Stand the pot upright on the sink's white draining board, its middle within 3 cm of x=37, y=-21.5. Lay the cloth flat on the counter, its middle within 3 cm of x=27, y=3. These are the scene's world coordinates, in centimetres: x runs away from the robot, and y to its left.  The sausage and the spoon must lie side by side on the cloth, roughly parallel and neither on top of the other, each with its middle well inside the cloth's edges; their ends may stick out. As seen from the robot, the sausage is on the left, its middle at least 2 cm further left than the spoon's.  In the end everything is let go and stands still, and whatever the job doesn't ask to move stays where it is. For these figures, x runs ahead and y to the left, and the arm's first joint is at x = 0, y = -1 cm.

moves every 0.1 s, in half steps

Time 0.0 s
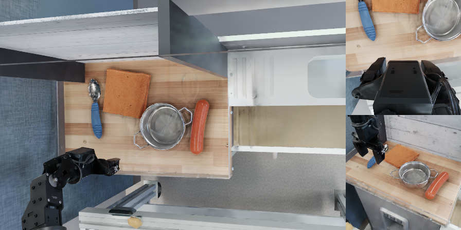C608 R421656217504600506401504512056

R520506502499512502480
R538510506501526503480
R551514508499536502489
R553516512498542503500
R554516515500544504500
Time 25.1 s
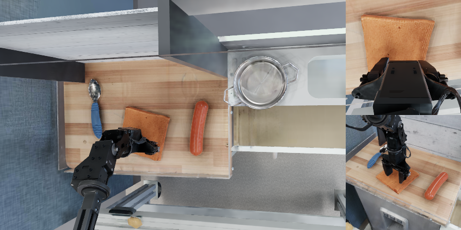C608 R435673223499600494401500515048

R568442530509500501500
R577472535510502499500
R583490529505502499500
R554492522
R552498518
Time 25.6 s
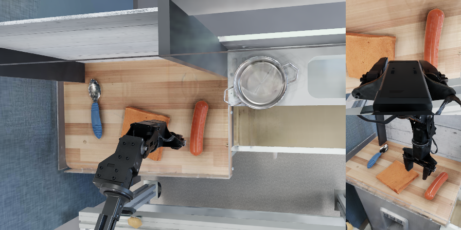C608 R450668228499600498401499515049

R554502519
R555502520
R548500516503500499500
R537498516
R529504514
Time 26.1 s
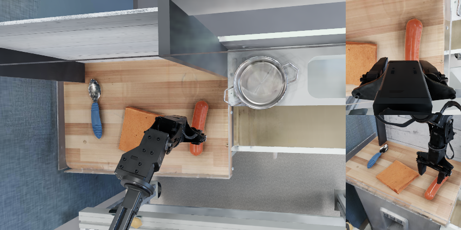C608 R459669230499600498401499514049

R521506512
R517508510
R516506512
R516506512
R513502514
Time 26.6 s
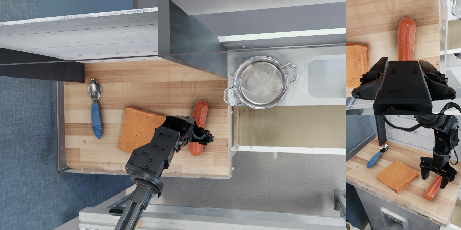C608 R462672230498600495401499514049

R506496510505500499500
R499494509505500499500
R501492510507500500500
R503492511507498500500
R503494511
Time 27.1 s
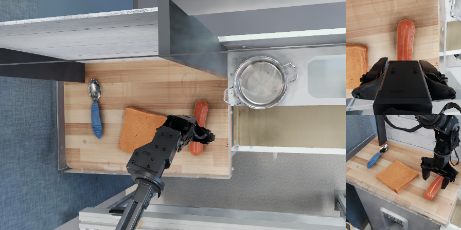C608 R462672230498600496401499514049

R503494511
R503492511
R503492511
R503494511
R503492511
R503492511
R503494511
R503494511
R503492511
R503492511
R503492511
R503492511
R503494511
R503494511
R503492511
R503492511
R503494511
R503494511
R503492511
R503492511
R503492511
R503492511
R503506511
R503520511
R502530508
R500540504
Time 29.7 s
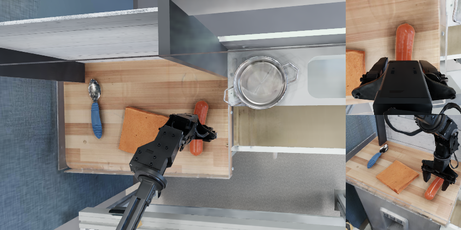C608 R463676231499600498401500513049

R500532504
R501522505
R499508509503500499460
R499502509503500499460
R502498508503500499464
